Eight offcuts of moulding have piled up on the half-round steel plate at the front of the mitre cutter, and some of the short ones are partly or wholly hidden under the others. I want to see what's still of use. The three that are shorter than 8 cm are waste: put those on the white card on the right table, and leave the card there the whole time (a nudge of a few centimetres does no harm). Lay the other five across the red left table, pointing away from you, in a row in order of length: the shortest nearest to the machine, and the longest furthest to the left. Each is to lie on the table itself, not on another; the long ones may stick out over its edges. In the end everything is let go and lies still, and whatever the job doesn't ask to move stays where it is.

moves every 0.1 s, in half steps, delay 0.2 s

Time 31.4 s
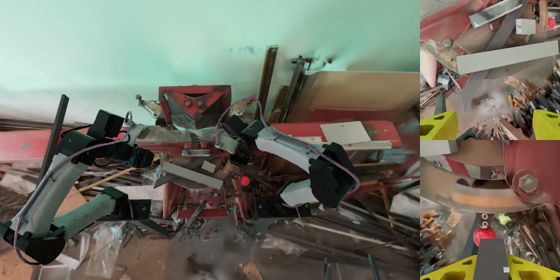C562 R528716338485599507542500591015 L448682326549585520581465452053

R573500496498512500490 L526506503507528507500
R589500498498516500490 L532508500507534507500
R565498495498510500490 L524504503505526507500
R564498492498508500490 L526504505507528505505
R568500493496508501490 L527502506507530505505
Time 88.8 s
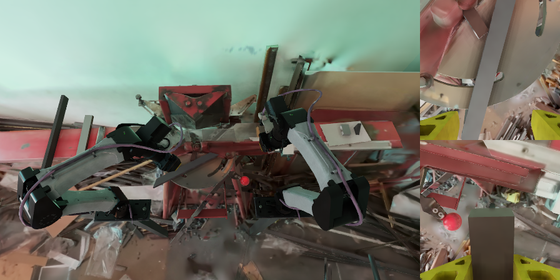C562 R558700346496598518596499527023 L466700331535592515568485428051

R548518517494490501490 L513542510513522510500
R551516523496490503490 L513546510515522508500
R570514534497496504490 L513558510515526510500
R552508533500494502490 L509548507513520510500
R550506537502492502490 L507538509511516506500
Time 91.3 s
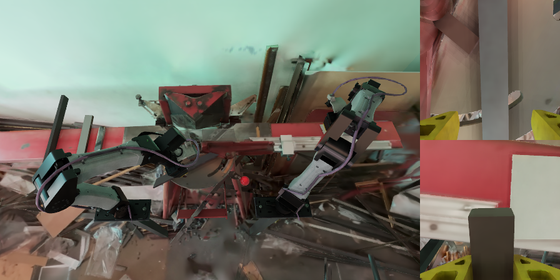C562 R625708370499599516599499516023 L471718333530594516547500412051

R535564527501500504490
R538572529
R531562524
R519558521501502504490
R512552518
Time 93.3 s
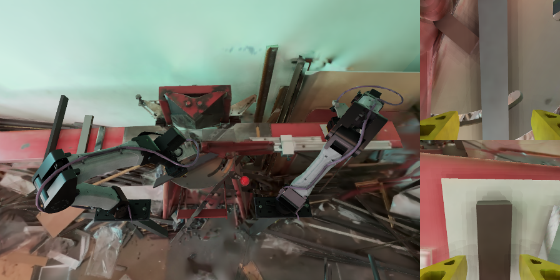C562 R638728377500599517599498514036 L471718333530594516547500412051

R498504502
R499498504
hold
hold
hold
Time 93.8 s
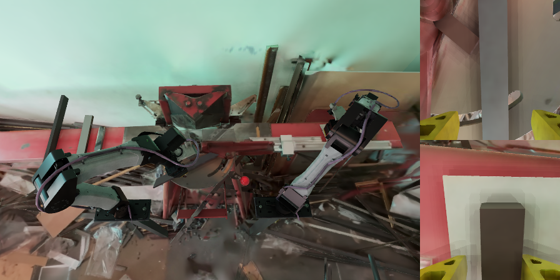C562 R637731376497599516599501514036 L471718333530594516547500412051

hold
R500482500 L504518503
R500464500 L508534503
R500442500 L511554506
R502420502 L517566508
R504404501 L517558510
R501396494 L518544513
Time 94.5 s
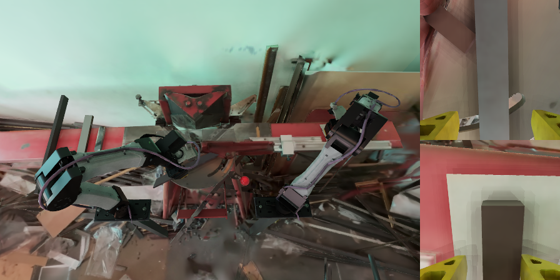C562 R637729376496599515599502514036 L471725332529595514546499411051

R500390486 L520528515503498494500
R499390478 L517522512
R500386468 L513516510502498498486
R499384464 L507512505500498500486
R497394465 L506508503500498500492
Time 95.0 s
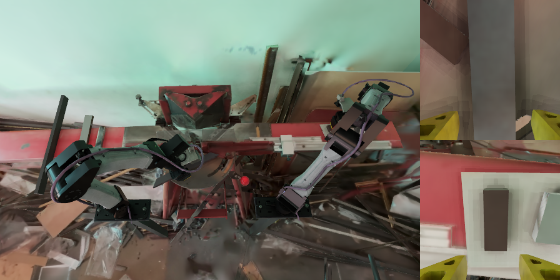C562 R637715376497599516599501513036 L473730334530594515546500411048

R492406467 L502508502
R490418470 L502506502
R489438476 L500508502498498502462
R492452483 L500508502498498502462
R493462489 L500506502500498502474
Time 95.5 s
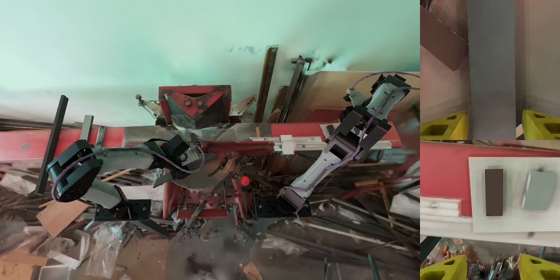C562 R638702371497599516599501512036 L474731334530594516546500411032

R497466494 L500506500498498502474
R499466496 L500506500498498502474
R501466496505500495500 L500506500
R500468498505500495500 L500506500
R502476498 L498506498
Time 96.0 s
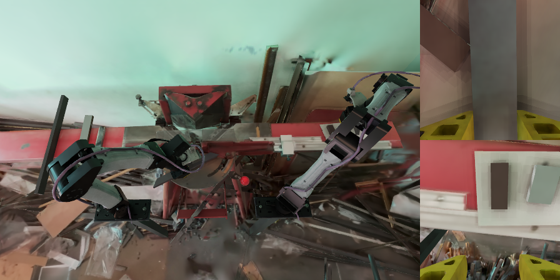C562 R637700370495599515599503513036 L474731334530594516547500412027

R500490498 L496506497
R500502498 L496494497
R500506500 L496482497
R500506500 L496462497
R500506500 L496448497
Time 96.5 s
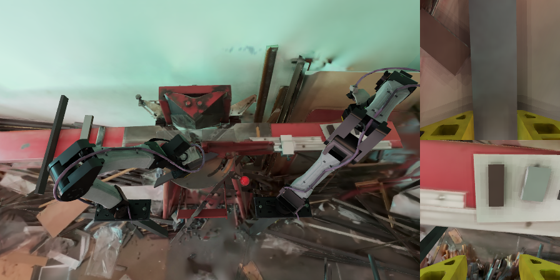C562 R637695369498599517599500513036 L474731334530594516547500412027

R500506500 L496440497
R500506500 L500438500
R500506500 L500450500
R500506500 L500458500
R500506500 L500460500
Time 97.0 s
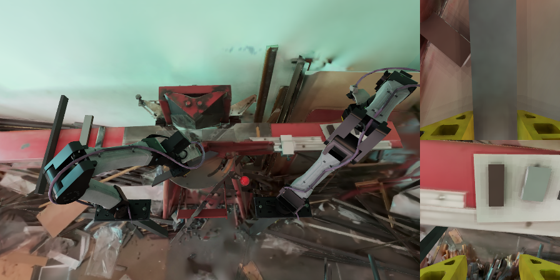C562 R637695369498599517599500513036 L474725334528595515547500412027

R500506500 L504456503
R500506500 L507454505505500495490
R498506500 L507454505505500493490
R498506500 L505454505505500495490
R498506500 L506460503505502495490
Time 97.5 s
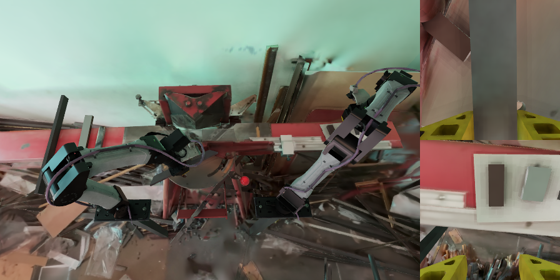C562 R637695369498599517599500513036 L473722334527595514548499412027

R500504500 L507464505505502495490
L505470505505502495490
L505470505505502495490
L507470505505502495490
L507470505505502493490
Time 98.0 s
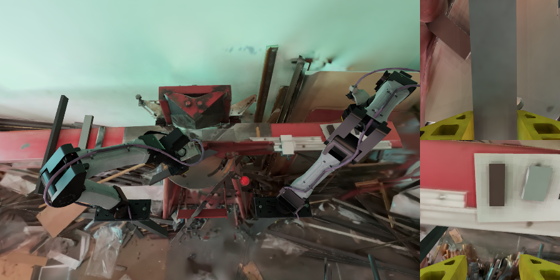C562 R637696369498599517599500513036 L473720333527595514548499412027

L507474505505502495490
L504486503
L502496500
hold
hold
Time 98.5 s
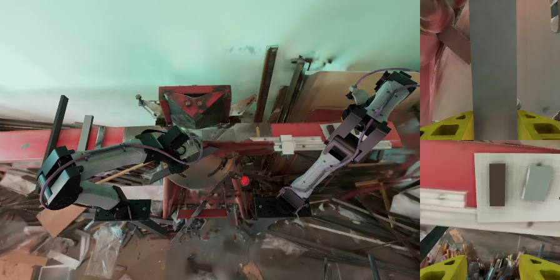C562 R637696369497599516599501513036 L474717334530594516548500412027

hold
hold
L486492498
L468484496
L441480492500500498490
L419482489
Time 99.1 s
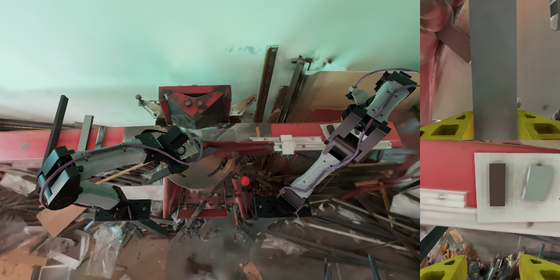C562 R637696369497599516599501513036 L473716334529594516546500411027

L406494481
L400508475494502503490
L401512473492504501490
L401514473492506499490
L433514473492508499490
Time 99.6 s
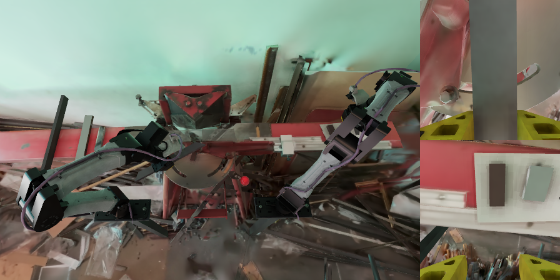C562 R637696369497599516599501513036 L458710335532592521550503413027

L437516473492512499490
L435516473492512497490
L416514477493508495490
L441514476493510495490
L447514475493516493490
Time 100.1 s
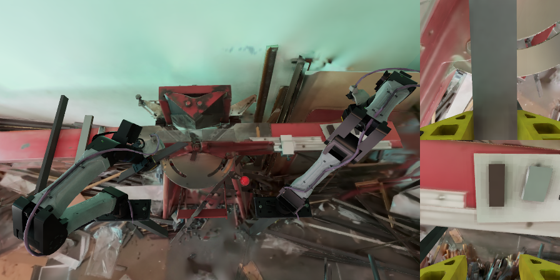C562 R637696369497599516599501513036 L442709335532592523552503415027

L445516474493518491490
L428514480493514489490
L456512480495516489490
L462506485498520488490
L456498494500520488490
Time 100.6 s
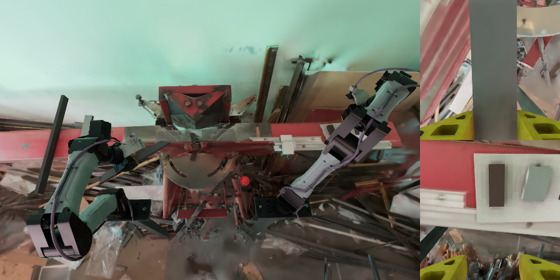C562 R637696369497599516599501513036 L425710334531592524554503416027

L435494503502512486490
L459494503504514488490
L462496501504508486490
L457494502504498486490
L438494510504484486490
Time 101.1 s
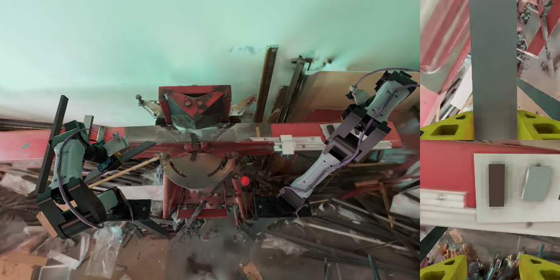C562 R637696369497599516599501513036 L411711336533592521551501414027

L458496509504490486490
L462498511504486486490
L453498518504480486490
L436498524504472488490
L427498531505468491490
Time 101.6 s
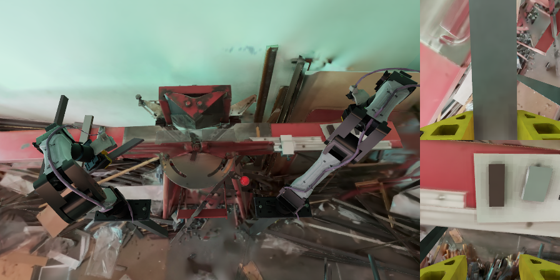C562 R637696369497599516599501513036 L397710338533591525560501420027

L429498533505466491490
L437500532503466490490
L437502534504462488490
L432502537502458488490
L439504534502460488490
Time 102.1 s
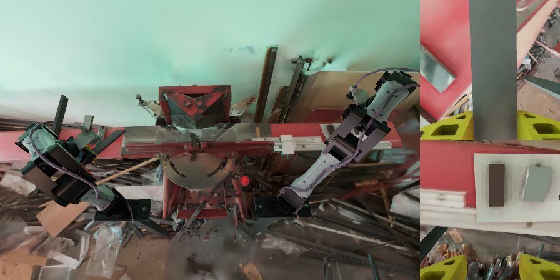C562 R637696369497599516599501513036 L382710343527591531573502431027

L436506538501458490490
L434508538501456490490
L439508534499458490490
L433512535499456492490
L430514537497456492490
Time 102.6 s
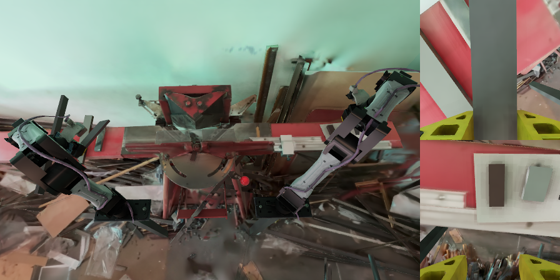C562 R637696369497599516599501513036 L367710351519591538587502451027

L435516536497458494490
L430522539497456494490
L430528539497456494490
L428530541497456494490
L432544543499458494490
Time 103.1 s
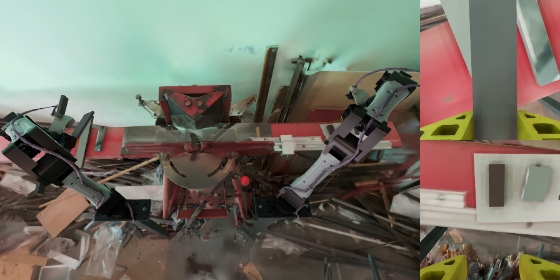C562 R637696369497599516599501513036 L356712358512591540595501469027

L440550540501460494490
L447552537501464494490
L462540527501472494490
L473538521503478496490
L486538514502482498490
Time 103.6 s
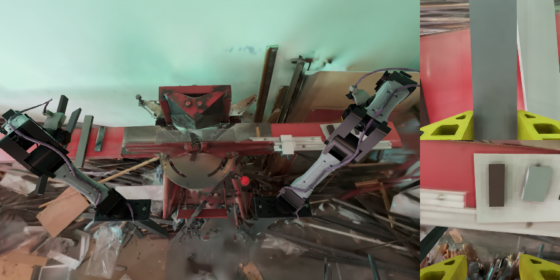C562 R637696369497599516599501513036 L343719365504592540600499491027

L492544511503486496490
L499548506501488494490
L506552499499490492490
L508548497497492492490
L509546495497494494490
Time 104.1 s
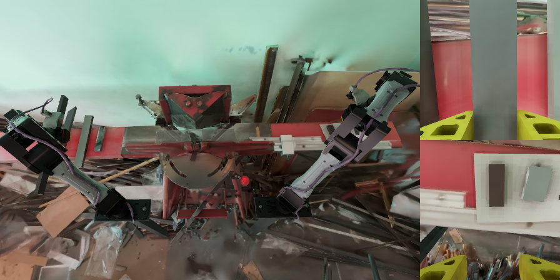C562 R637696369497599516599501513036 L339723368499591542600501499027

L510542497497496494490
L511544493497496494490
L513544494497496492490
L513540494499496492516
L513536494499498492516
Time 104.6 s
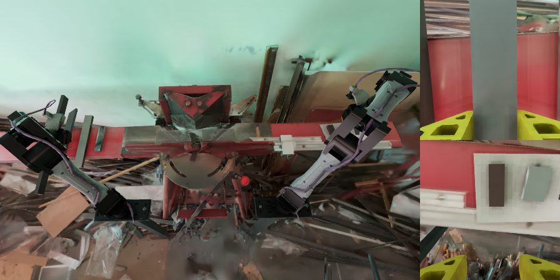C562 R637696369497599516599500513036 L339726369498591542600502500027

L513530494499498492514
L513528494497498492500
L515530492497498490500
L515530492497498490500
L515526492497498492500
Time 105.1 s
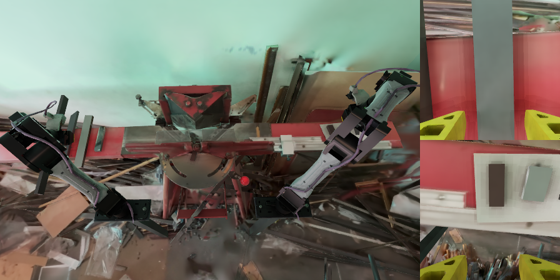C562 R637696369497599516599500513036 L339727369498591542600502501042

L511516493499498494500
L504504499
hold
hold
hold
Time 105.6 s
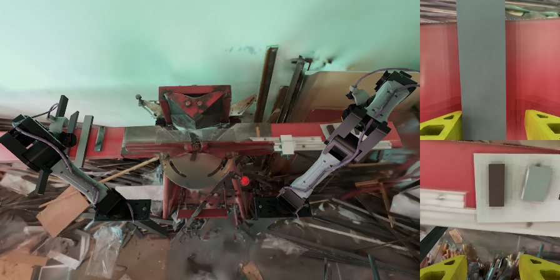C562 R637696369497599516599500513036 L340731368501591541600499501042

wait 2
L502482500
L500464500
L500438500
L498414502
L502396502
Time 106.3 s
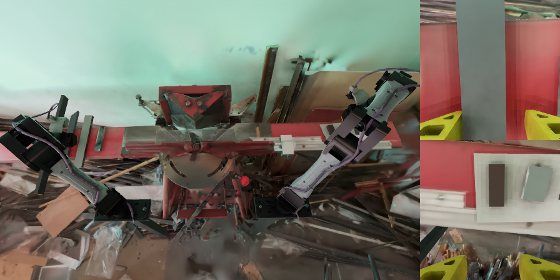C562 R637696369497599516599500513036 L341731367502592540600497502042

L512388500505500505500
L535402493506502503500
L558420488
L579440484504504501500
L594458478
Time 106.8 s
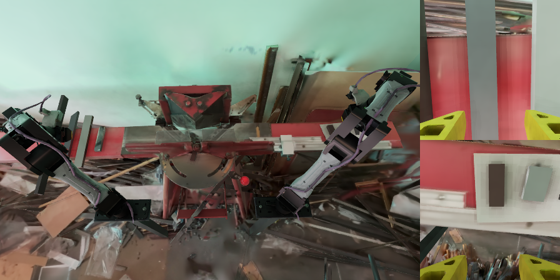C562 R637696369497599516599500513036 L343717367501591542600498502042

L592468478504502501500
L588472479
L583472481505502505500
L581472485507502505500
L552476491507500507500
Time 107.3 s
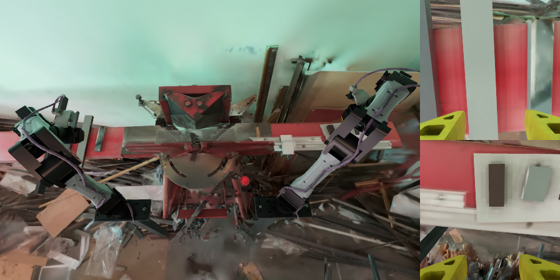C562 R637696369497599516599500513036 L362712363505591542600496498042

L550480491507498507500
L556484489507498507500
L573484485507500507500
L550482489507498507500
L546480490507498509500
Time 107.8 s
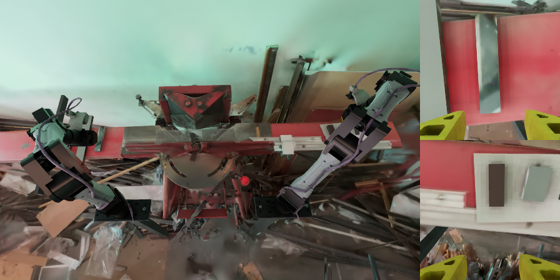C562 R637696369497599516599500513036 L377711360507589544600495495042

L550486489505496509500
L569488483505498509500
L548486488505496507500
L544486488505494507500
L548490486505494507500
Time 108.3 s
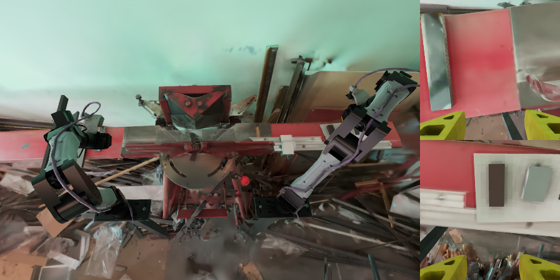C562 R637696369497599516599500513036 L394709356508588547599496490042

L567492481505496507500
L546488486505494507500
L542488487505492507500
L547492484503490506500
L565496478505494507500
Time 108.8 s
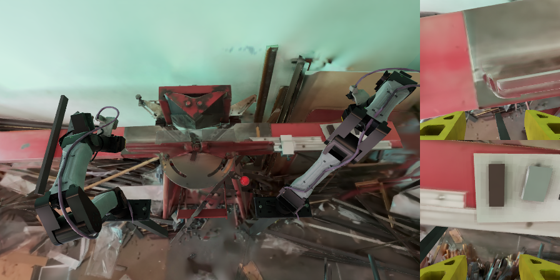C562 R637696369497599516599500513036 L406708354509586549599496488042

L543492483505492507500
L536492485505488507500
L540492487505486507500
L561492482505490507500
L538492487505488507500
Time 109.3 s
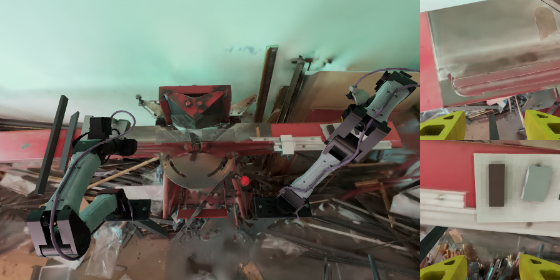C562 R637696369497599516599500513036 L421708350511586550599497484042

L532490490507482507500
L536492491509482507500
L558490488509488505500
L533490494509484505500
L530488500511480506500
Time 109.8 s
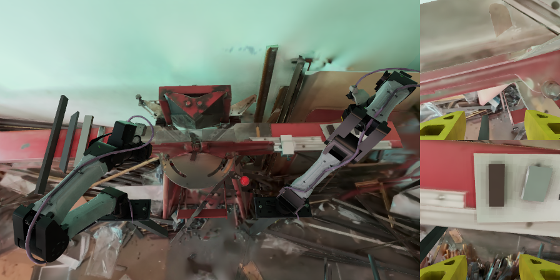C562 R637696369497599516599500513036 L435708347513585551598497480042

L540480503514482504500
L563476500516488504500
L543470510518486500500
L544466516520484499500
L552466517521484497500
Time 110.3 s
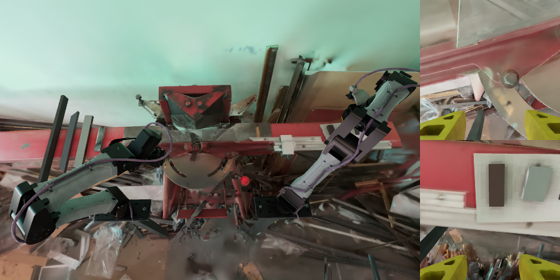C562 R637696369497599516599500513036 L450711341511587548597500478042

L575466512520488499500
L556466516521488497500
L554470517521486495500
L560474518521488495500
L579478515521490497500
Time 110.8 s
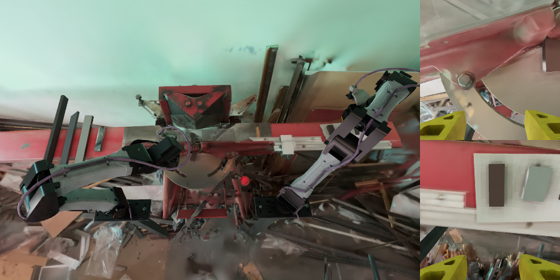C562 R637696369497599516599500513036 L461711339510586550598501479042

L562474516521492495500
L551482523521490493500
L543490526521490495500
L547498526519492496500
L547496524519494496500
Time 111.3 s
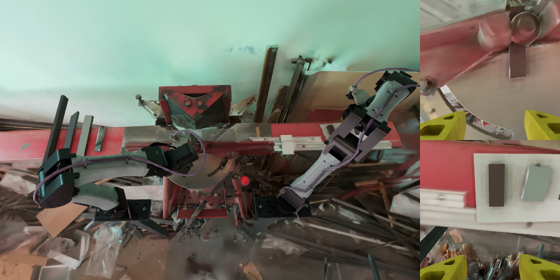C562 R637696369497599516599500513036 L472713337510584553598501480042

L541486526519494492500
L529476526519494492500
L521480527517496494500
L514482528517496496500
L512488528516496498500
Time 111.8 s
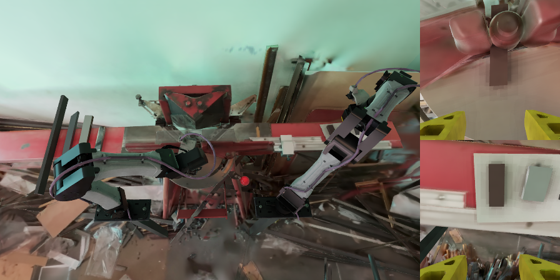C562 R637696369497599516599500513036 L479718338510584554598501480042

L508492527516496498500
L504494527516496500500
L502496527516496502500
L497496522514498504500
L493494519514498504500
